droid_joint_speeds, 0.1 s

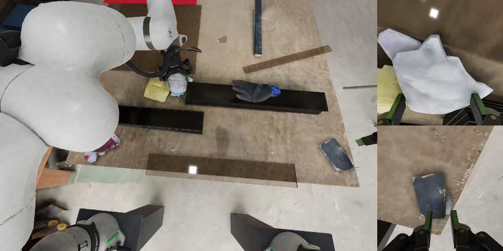R joints 16 -2 -48 -147 -3 146 -48, 382 -562 121, 0 0 -100, 36 -93 0, 31. L joints -19 54 6 -73 -17 111 -26, 645 115 18, -29 -12 -95, 36 -93 1, 91. Camera 188 0 675, 35 7 -93, 8 -100 -4

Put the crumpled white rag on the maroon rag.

[0.00, 0.00, 0.00, 0.00, 0.00, 0.00, 0.00, 0.67, 0.00, 0.07, -0.01, 0.03, 0.00, 0.04, 0.01, 0.05]
